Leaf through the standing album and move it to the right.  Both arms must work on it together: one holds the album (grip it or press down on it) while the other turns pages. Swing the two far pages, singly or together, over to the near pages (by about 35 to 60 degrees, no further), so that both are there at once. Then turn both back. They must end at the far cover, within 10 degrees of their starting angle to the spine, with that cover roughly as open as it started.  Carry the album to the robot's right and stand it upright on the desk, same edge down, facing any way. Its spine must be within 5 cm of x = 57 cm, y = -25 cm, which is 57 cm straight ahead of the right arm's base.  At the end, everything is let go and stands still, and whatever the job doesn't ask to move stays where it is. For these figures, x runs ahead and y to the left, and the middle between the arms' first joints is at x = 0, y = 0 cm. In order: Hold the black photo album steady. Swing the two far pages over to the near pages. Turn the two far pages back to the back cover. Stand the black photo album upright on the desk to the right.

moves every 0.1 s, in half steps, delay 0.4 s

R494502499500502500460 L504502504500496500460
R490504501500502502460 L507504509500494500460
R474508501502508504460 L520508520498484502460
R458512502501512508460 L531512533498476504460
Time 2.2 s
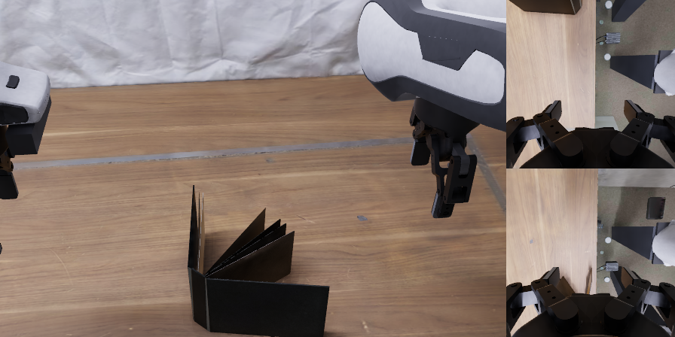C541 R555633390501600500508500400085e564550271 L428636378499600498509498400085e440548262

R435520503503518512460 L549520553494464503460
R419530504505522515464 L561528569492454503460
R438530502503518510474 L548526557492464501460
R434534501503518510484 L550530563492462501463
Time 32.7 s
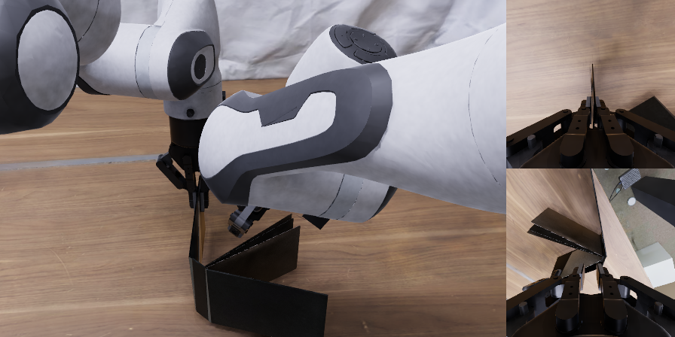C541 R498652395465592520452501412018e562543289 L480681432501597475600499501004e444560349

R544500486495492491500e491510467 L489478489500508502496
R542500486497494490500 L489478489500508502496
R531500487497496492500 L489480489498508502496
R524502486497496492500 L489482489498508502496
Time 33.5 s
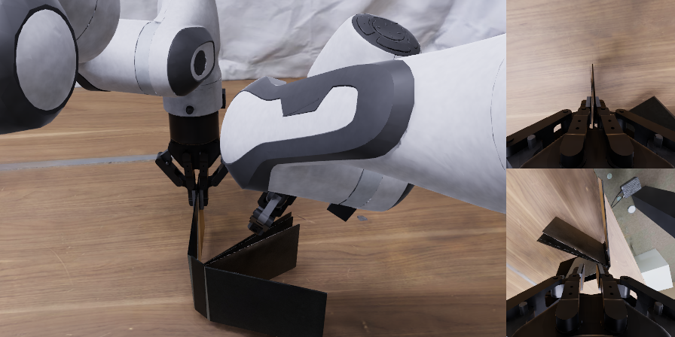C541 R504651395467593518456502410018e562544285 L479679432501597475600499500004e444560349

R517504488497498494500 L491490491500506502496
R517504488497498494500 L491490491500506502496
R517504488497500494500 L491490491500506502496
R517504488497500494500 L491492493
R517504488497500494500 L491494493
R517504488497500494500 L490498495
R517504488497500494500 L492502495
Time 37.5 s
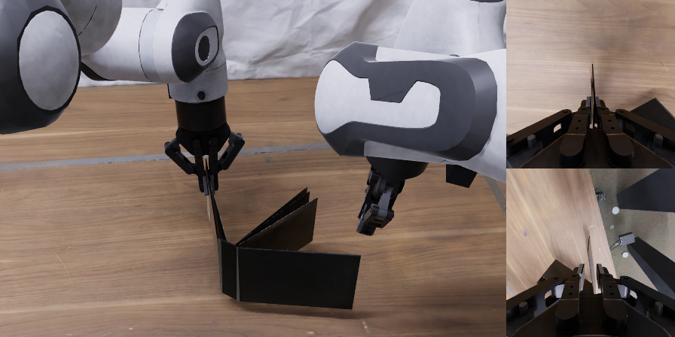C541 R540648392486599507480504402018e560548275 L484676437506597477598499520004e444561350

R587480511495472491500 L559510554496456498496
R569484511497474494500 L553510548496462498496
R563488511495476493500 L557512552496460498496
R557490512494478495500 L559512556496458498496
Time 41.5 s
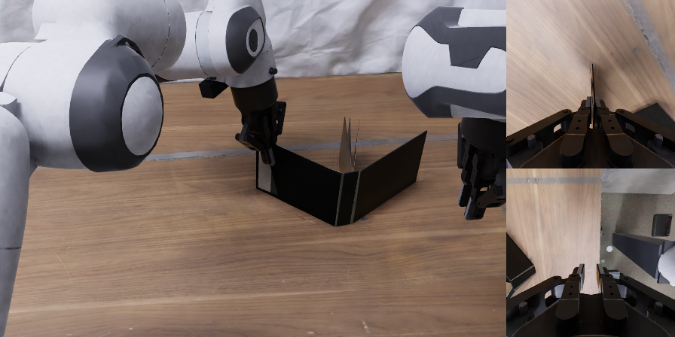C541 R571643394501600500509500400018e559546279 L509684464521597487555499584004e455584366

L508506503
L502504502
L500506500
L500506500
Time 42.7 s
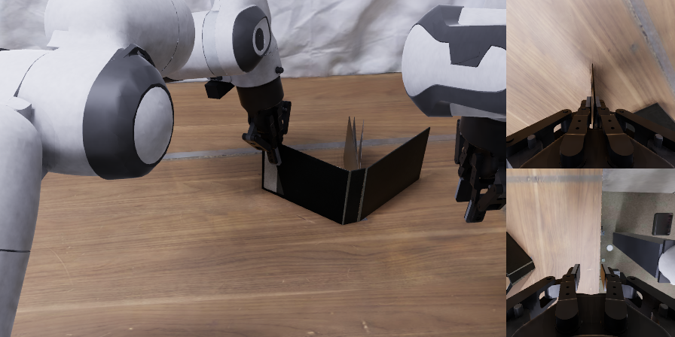C541 R570643394501600500509500400034e559546280 L512684465522597486553500585004e457586367

R512516620498476500500 L500504500
R511516624498476500500 L500504500
R510516622500476500500 L500504500
R510518622500476500500 L498504500
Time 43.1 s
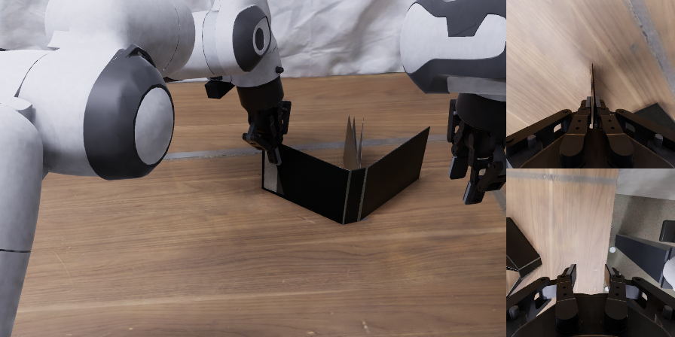C541 R571642403500600501518501402040e561543289 L512684465522597486552500585004e457586367

R510520622500476500500 L498504500
R512520622502476500500 L500504500
R512522622502476500500 L500504498
R511526624502476500500 L500504498
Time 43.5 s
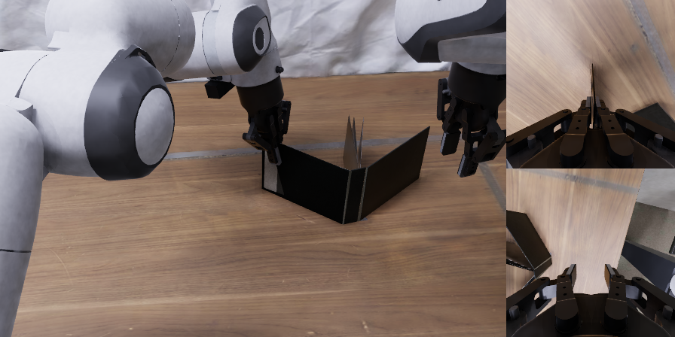C541 R572643418500600500529500404040e562541305 L512684465522596486552501585004e457586367

R512528622502476498500 L498504498
R511532624502476498500 L500504498
R509534624502476500500 L500504498
R509536624502476500500 L498504500
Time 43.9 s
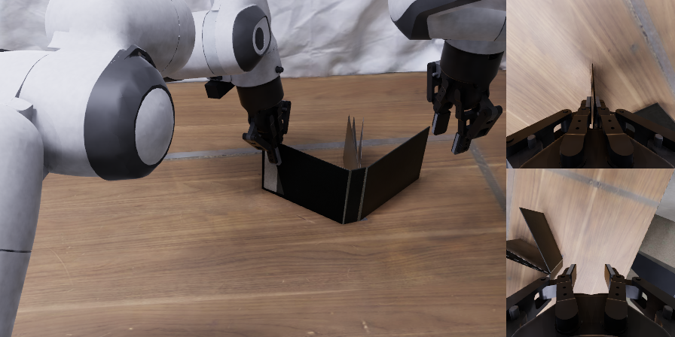C541 R573645432500600499540499408040e562541320 L512684465522596486552501585004e457586367

R508528595502482500500 L500504500
R510534594502482500500 L500504498
R510538594502482500500 L500504498
R510538594502482500500 L500504498
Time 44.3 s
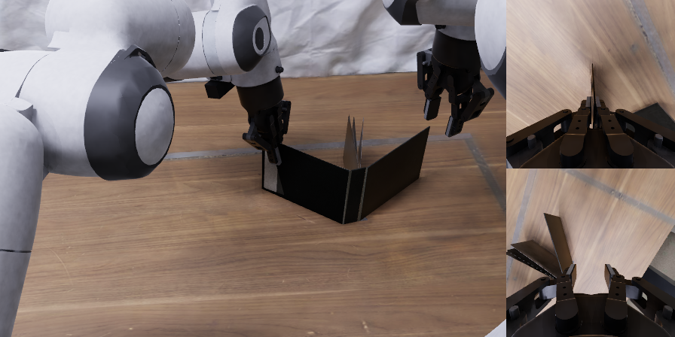C541 R574649446500600499550499414040e562545334 L512684465522596486552501585004e457586367

R510548596502482500500 L500504498
R512556596502482500500 L500504500
R510560581502486500500 L500504500
R509562569504488500500 L498504500
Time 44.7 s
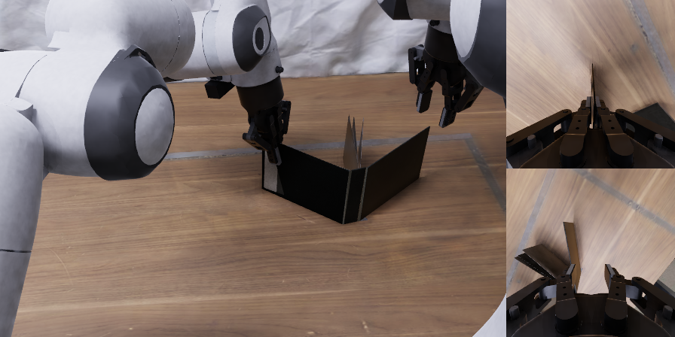C541 R574654457500600499558499418040e562549346 L512684465522596486552501585004e457586367

R509558553504492502500 L498504500
R506550539504496502500 L500504500
R505546529 L498504500
R504544524506498503500 L500504500
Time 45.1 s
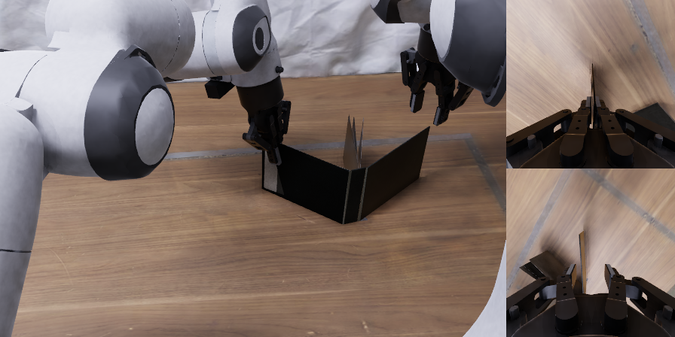C541 R575661467501600498564498423040e562556356 L512684465522596486552501585004e457586367

R504548522506498503500 L500504500
R502554522506498503500 L498504500
R502544518506498501472 L498504500
R502530518506500501472 L498504500
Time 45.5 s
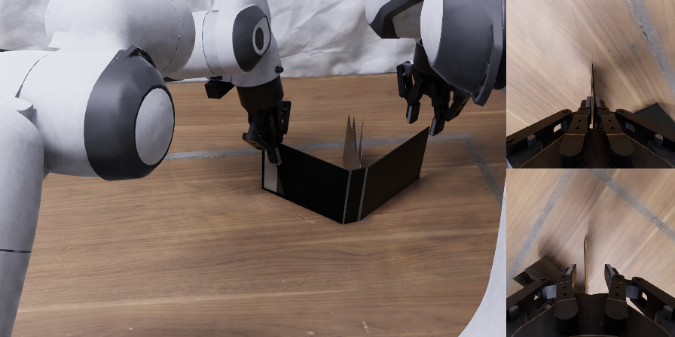C541 R575669469501600497565497424040e562560361 L512684465522596486552501585004e457586367

R502516516506500503472 L500504500
R502504516506500503481 L500504500
R502500516508500503491 L498504500
R502500516508500503500 L498504500
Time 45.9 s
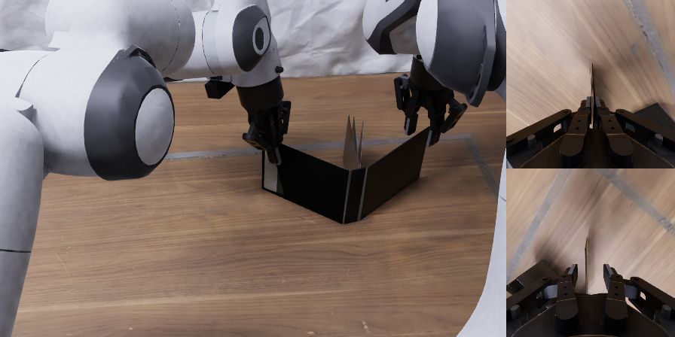C541 R575676470501600497566497425032e563562364 L512684465522596486552501585004e457586367

R503500514506498501500 L498504500
R503500514506498501500 L498504500
R501500512506498501500 L498504500
R503500512 L498504500
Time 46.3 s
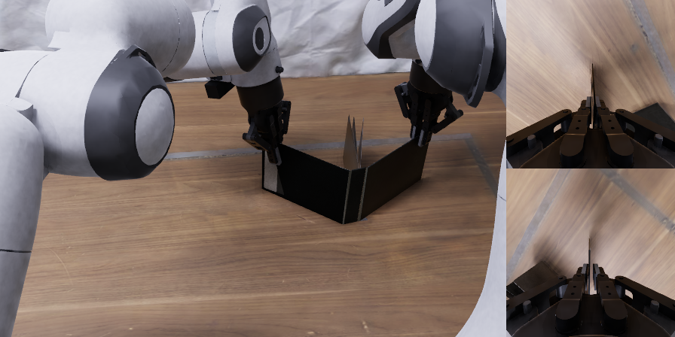C541 R576677470500600497565498424009e563563365 L512684465522596486552501585004e457586367

R503500512 L498504500
R503500512 L498504500
R500500516506496501500 L498504500
R498500518506494501500 L498504500
R492500521504486502500 L498504500
R487502527504480500500 L498504500
R478502536504472500500 L500504500
R474502542502468500500 L500504500
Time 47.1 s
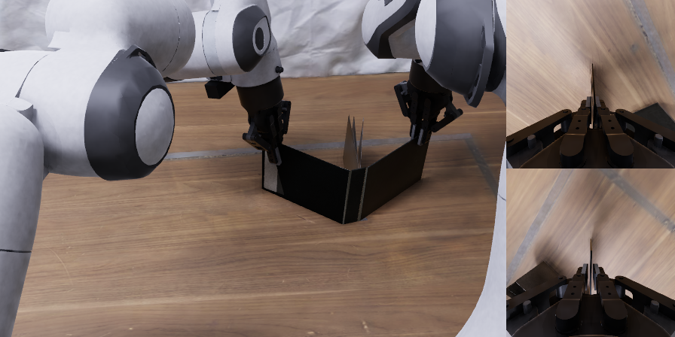C541 R575677471500600498566498425009e563563365 L512684465522596486552501585004e457586367

R476504540502468500500 L500504500
R480504536500470498500 L500504500
R489504527500478498500 L500504500
R496502520498484498500 L500504500
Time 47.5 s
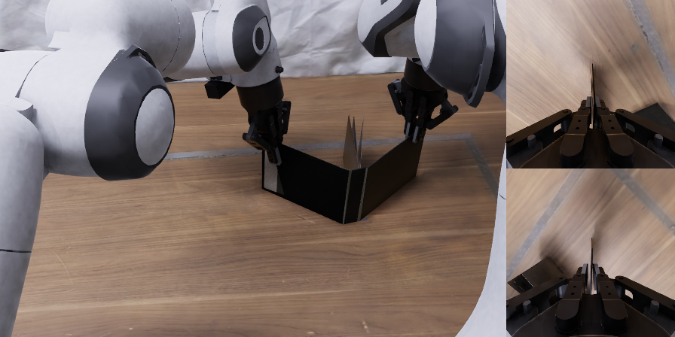C541 R572677473499600499573500432009e563564366 L512684465522596486552501585004e457586367

R503500514498490498507 L500504500
R507500511498494498507 L500504500
R507498509498496498505 L500504500
R507500507 L500504500
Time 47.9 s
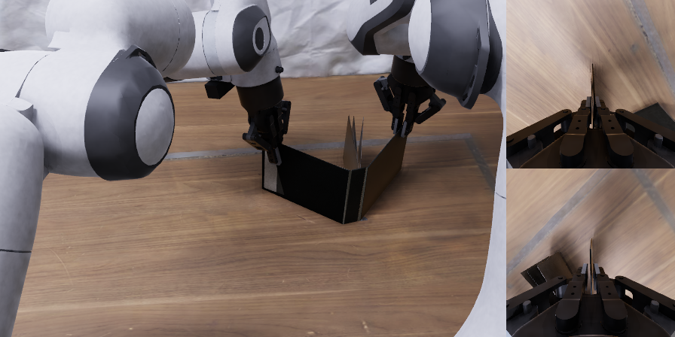C541 R568677477499600500581501441009e562565368 L512684465522596486552501585004e457586367

R507500507 L500504500
R507500507 L500504500
R507498507 L498504500
R507498507 L500504500
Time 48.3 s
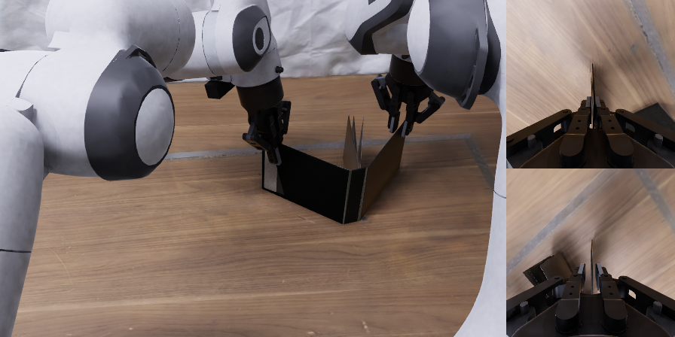C541 R568678478499600501583501444016e562566368 L512684465522596486552501585004e457586367

R507498507 L500504500
R507500507 L500504500
R507498507 L500504500
R505496507 L500504500
R504480504 L500504500
R504464504 L500504500
R504444502 L498504500
R504428500 L498504500
R504418496 L498504500
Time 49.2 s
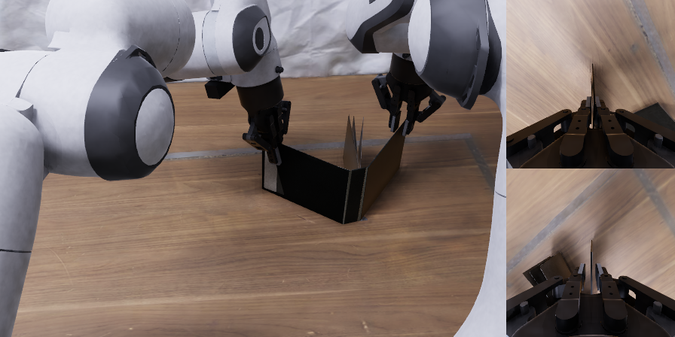C541 R568677478499600500583501444016e562566369 L512684465522596486552501585004e457586367

R505414494 L500504500
R505428492 L500504500
R503444492 L498504500
R503466492 L500504500
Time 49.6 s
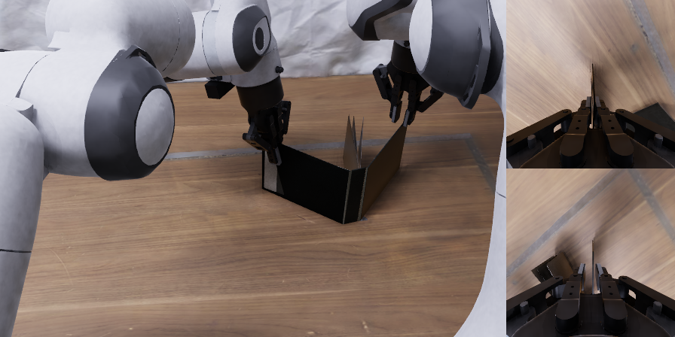C541 R568671479499600500583500444016e562565368 L512684465522596486552501585004e457586367

R503482492 L500504500
R503490494 L500504500
R505492494 L498504500
R503492494 L500504500
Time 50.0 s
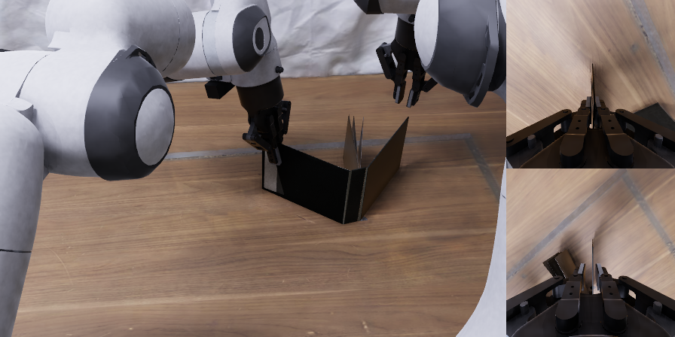C541 R568662479499600500583501444016e562563365 L512684465522596486552501585004e457586367

R502492496 L498504500
R502492496 L500504500
R502492496 L498504500
R502492496 L498504500
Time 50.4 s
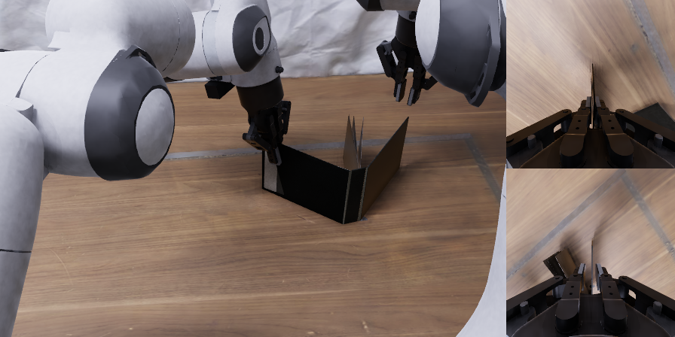C541 R568661479500600500583500445016e562562364 L512684465522596486552501585004e457586367

R502492496 L498504500
R502492496 L500504500
R500494498 L498504500
R500496498 L498504500
L498504500
L498504500
L498504500
L500504500
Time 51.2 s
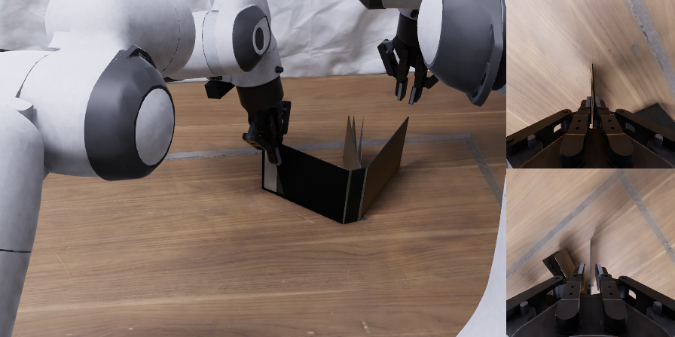C541 R569660479500600500583500445016e563562364 L512684465522596486552501585004e457586367

L500502500502500500536
L500502500502500500536
L500500500502500500534
L500488502502500500526
L502472502504500498518
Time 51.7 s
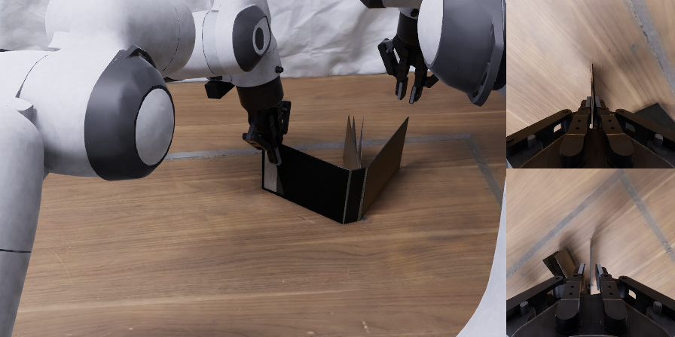C541 R569660479500600500583500445016e563562364 L512684465522596486552501585005e457587367

L502460504504500498509
L502444504
L502430504
L502412502
